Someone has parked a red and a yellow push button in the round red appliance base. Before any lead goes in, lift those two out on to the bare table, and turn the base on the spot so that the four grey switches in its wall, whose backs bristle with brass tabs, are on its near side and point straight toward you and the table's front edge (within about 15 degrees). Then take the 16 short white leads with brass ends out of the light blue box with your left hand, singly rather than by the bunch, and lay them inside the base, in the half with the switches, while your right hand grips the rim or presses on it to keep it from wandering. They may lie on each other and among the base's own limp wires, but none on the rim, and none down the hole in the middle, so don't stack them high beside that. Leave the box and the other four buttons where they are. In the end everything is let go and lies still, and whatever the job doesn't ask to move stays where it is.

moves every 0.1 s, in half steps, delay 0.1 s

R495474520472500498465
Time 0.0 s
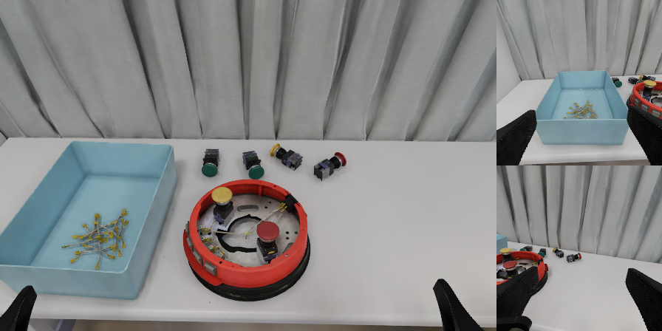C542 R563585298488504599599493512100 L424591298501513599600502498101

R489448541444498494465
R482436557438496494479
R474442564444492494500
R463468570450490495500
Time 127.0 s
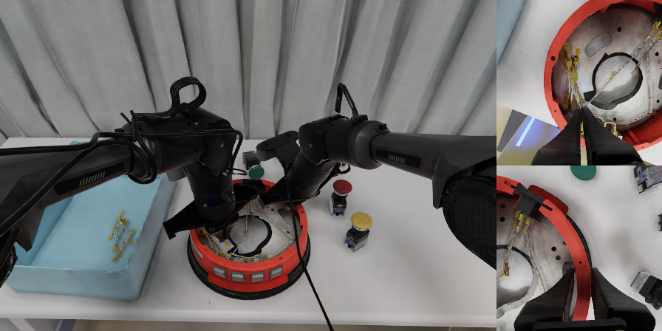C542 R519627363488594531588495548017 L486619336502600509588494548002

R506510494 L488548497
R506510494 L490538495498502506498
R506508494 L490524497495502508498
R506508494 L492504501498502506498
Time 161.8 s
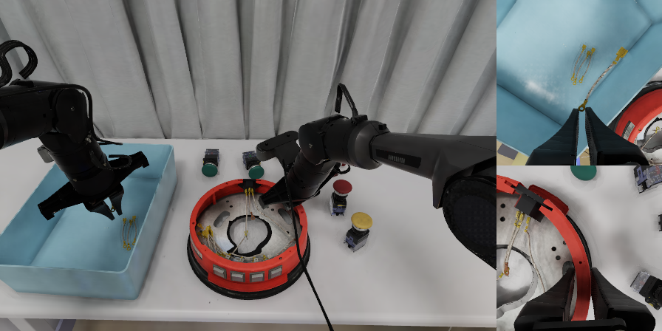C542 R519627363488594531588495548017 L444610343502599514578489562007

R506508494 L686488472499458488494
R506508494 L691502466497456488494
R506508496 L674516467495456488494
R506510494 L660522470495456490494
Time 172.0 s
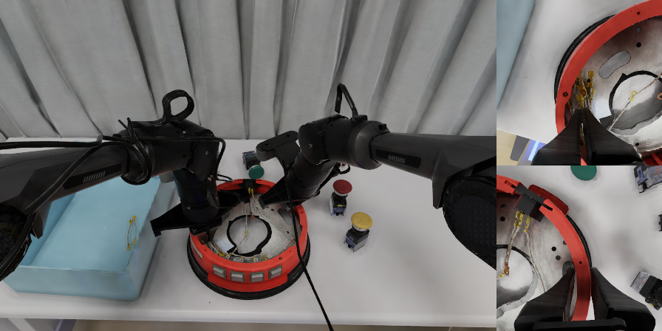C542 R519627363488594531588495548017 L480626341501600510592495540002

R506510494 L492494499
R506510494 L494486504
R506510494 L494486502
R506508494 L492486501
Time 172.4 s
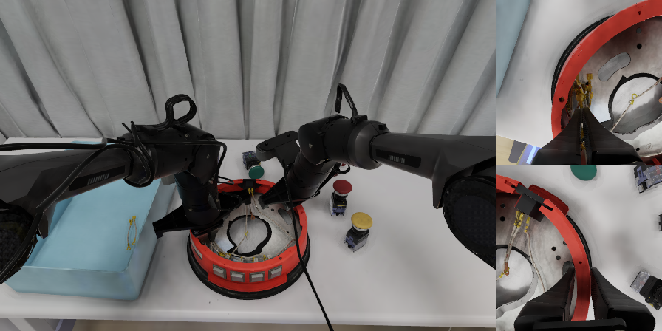C542 R519627363488594531588495548017 L481627342501599511592494540002

R506508496 L490488497502502504514
R506508496 L490490497502502504508
R506510494 L490490497
R506508494 L490490495
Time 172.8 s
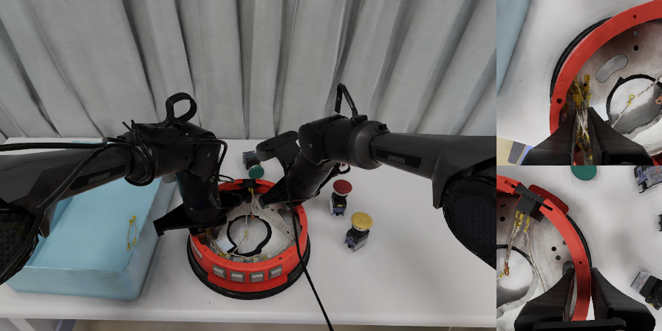C542 R519627363488594531588495548017 L481627342501599511592495540010

R506508494 L492490495
R506510494 L494492496
R506510494 L496492496
R506508496 L508424505515500489500
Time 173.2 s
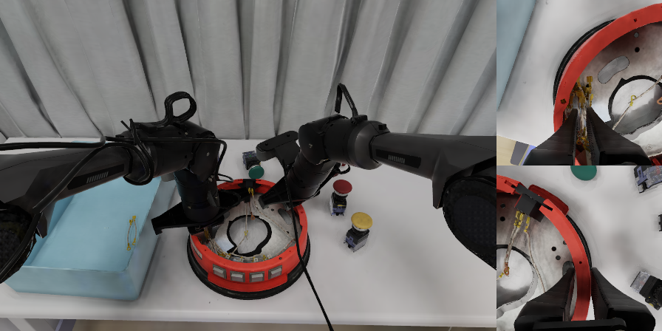C542 R519627363488594531588495548017 L480626342500599512592496539009

R506508496 L517356513529500480500
R506510494 L426380525517512491500
R506508494 L329440535495524510500
R506508494 L291496541487528517500
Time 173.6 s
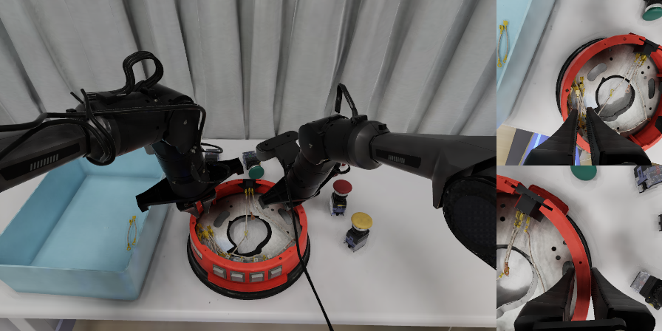C542 R519627363488594531588495548017 L474609345505598520593488535009

R506510494 L307520534489528515500
R506508496 L346532530491526509540
R506508494 L370540532492528507540
R506508494 L406562526488520505533
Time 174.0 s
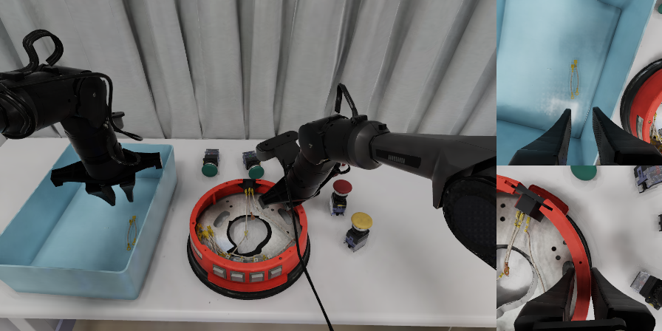C542 R519627363488594531588495548017 L439610351497599513598500520043

R506510494 L437586520482512503513
R506508496 L481602513480502499500
R506508494 L513608509480500499500
R506510494 L522594507486498497500
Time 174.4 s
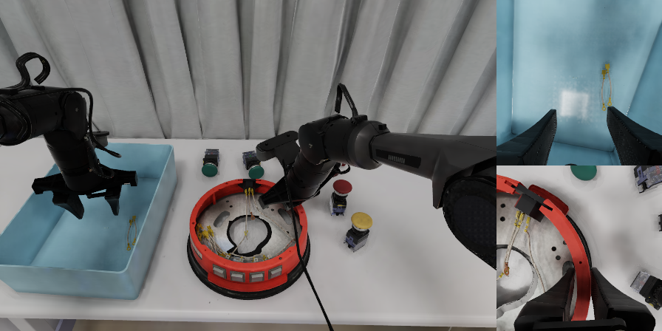C542 R519627363488594531588495548017 L430623351495600502599505515055

R506510494 L520578507492498497500
R506508496 L515546509
R506510494 L512526507
R506508494 L510516503
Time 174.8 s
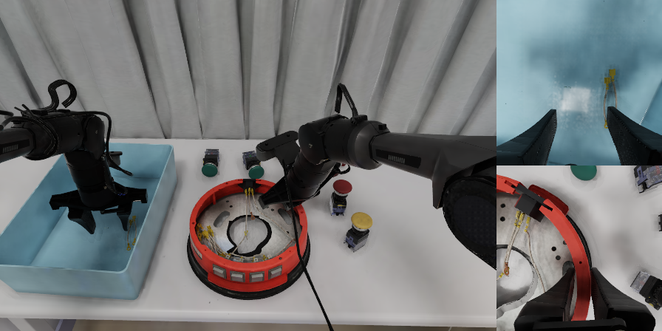C542 R519627363488594531588495548017 L432633352494600498599506514055

R506508496 L510512501
R506510494 L510512501
R506510494 L510512501
R506508496 L508510501
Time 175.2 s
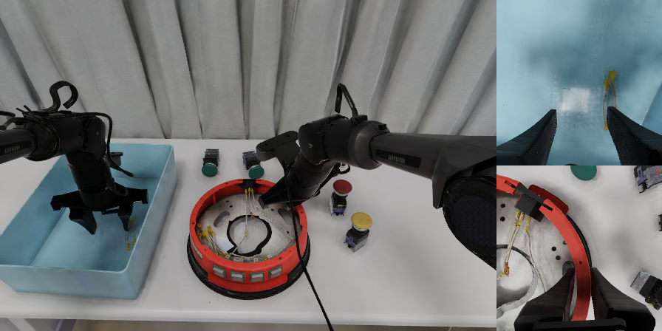C542 R519627363488594531588495548017 L432634352495600498599506514055

R506508494 L508506501
R506508494 L504500502
R506510494
R506508494
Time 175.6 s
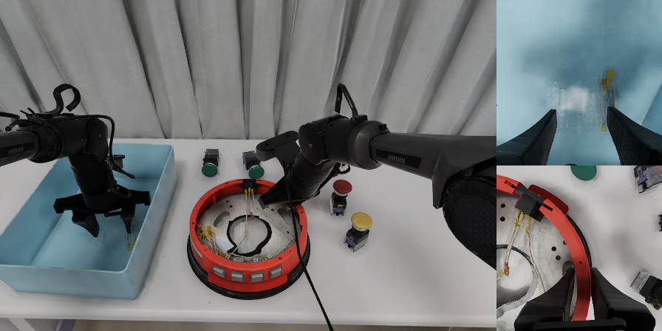C542 R519627363488594531588495548017 L433635352496600497599505515055

R506508496
R506508494 L502508500
R506510494 L504520498
R506508494 L502530498
R506508496 L500536494
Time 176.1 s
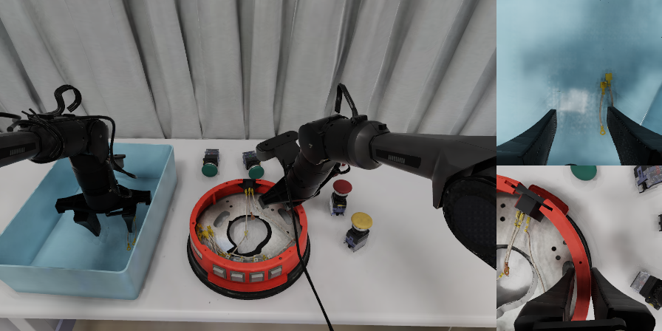C542 R519627363488594531588495548017 L433636353496600498599504515055

R506510494 L499530492
R506508494 L499522492
R506508494 L499516492
R506508494 L499516492
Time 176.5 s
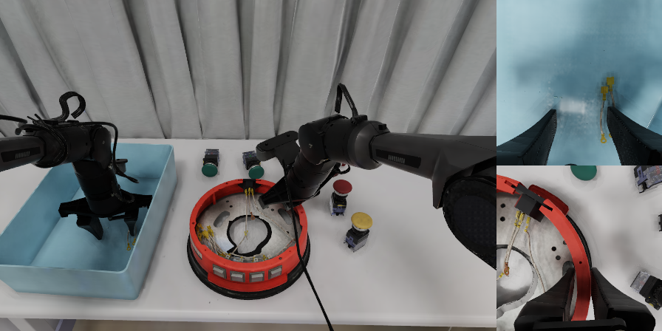C542 R519627363488594531588495548017 L433638353496600498599504515055

R506508494 L499514492
R506510494 L499514492
R506510494 L499514492498500500460
R506508494 L499514492498500500460
R506508494 L497514490496500500460
R506510494 L495512488494500502479
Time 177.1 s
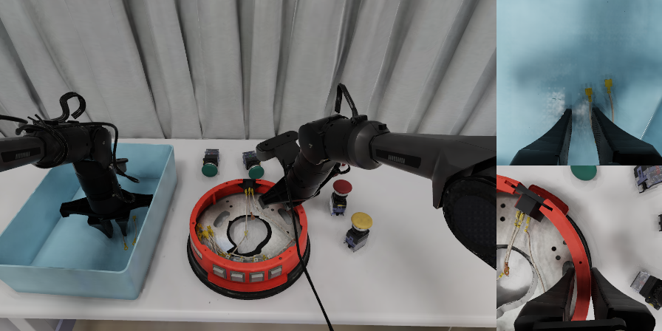C542 R519627363488594531588495548017 L434639354497600500599503516004

R506508496 L495512488
R506510494 L497510488
R506508494 L497510490
R506508494 L497510492
R506510494 L498436494504500500499
R506508494 L500362498512500499499
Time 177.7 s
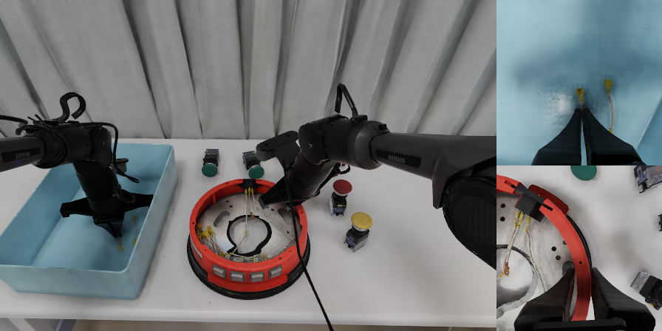C542 R519627363488594531588495548017 L434638353497600500599503516002

R506508494 L517314479521452491499
R506510494 L536290468531406484499
R506510494 L557356448529402480499
R506508494 L571432430523422479499
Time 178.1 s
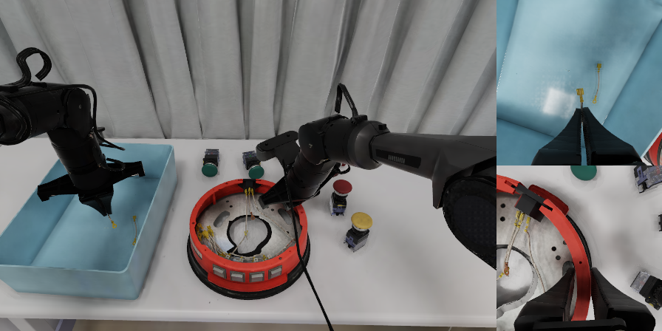C542 R519627363488594531588495548017 L436615349499600508590498543002

R506508494 L547484457513464487499
R506508496 L520496499508490493499
R506510494 L503488520508502497499
R506508494 L501484522508504499499
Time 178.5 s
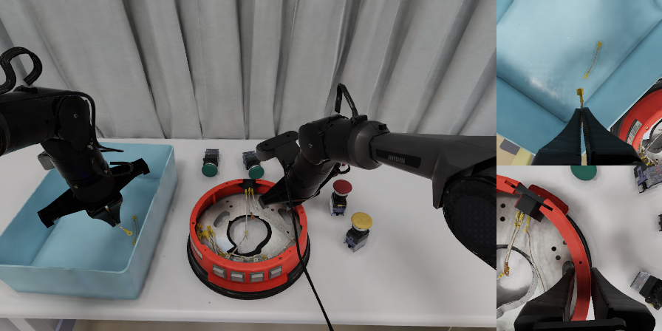C542 R519627363488594531588495548017 L442612340501599511578492562002

R506508494 L503484520508502499499
R506508496 L505484520508502499499
R506510494 L505484520508502499499
R506508494 L505484520508502497499
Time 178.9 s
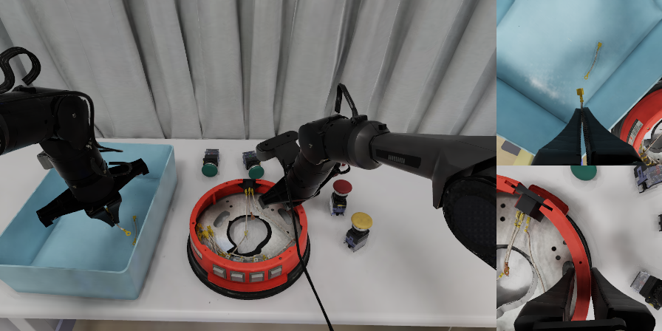C542 R519627363488594531588495548017 L442612340501599512579492561002

R506508494 L503488516506500498499
R506510494 L501492512
R506508494 L502496506
R506508494
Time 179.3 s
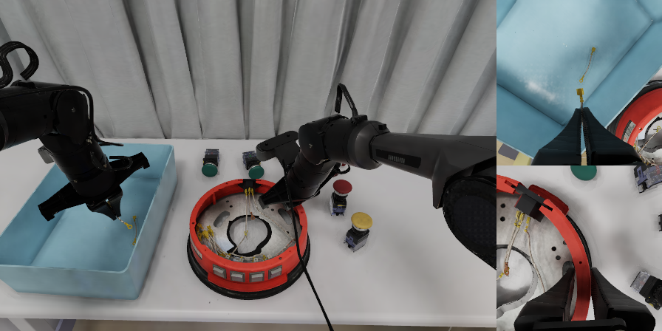C542 R519627363488594531588495548017 L443611342502599514579490560002

R506510494
R506508496
R506508494 L562492500502510498499
R506508494 L624484500506518498499
R506510494 L667488497506526500499
